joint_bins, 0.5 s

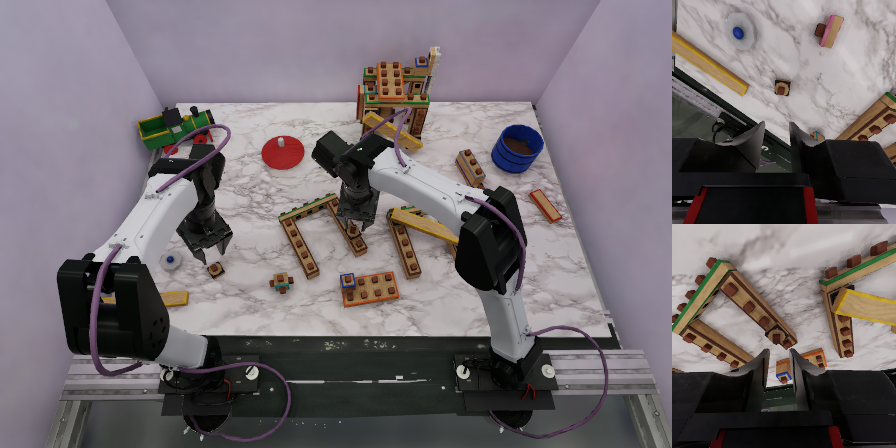R joints 45 124 112 -70 13 57, 314 -2 92, 24 -7 -97, -22 -97 1, 32. L joints -5 86 67 -70 -16 -44, 231 312 108, 2 26 -96, 64 -75 -19, 37. Camera -107 49 848, 48 -1 -88, -1 -100 0

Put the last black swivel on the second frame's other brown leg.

128 128 134 122 128 128 96 158 137 127 139 153 155 107
